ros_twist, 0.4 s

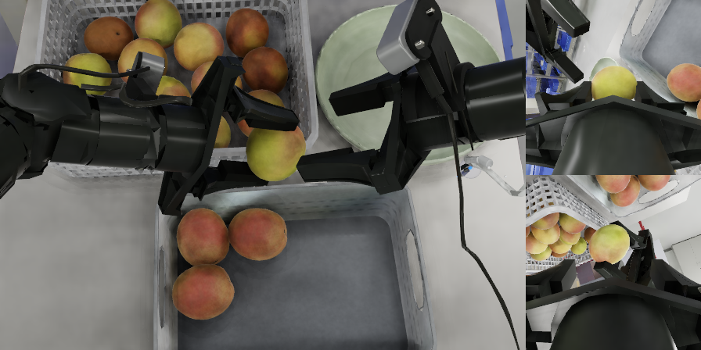R 332 -45 183, 12 84 -53, -90 32 30, 81. L 341 10 144, 20 -84 -51, -43 39 -81, 52. Camera 3 1 726, 47 2 -88, 1 -100 -2

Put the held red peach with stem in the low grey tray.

right_twist: {linear: {x: 0.000, y: 0.000, z: 0.000}, angular: {x: 0.00, y: 0.00, z: 0.00}}
right_gripper: {position: 0.080}
left_twist: {linear: {x: 0.002, y: -0.001, z: -0.003}, angular: {x: -0.01, y: 0.01, z: 0.01}}
left_gripper: {position: 0.048}
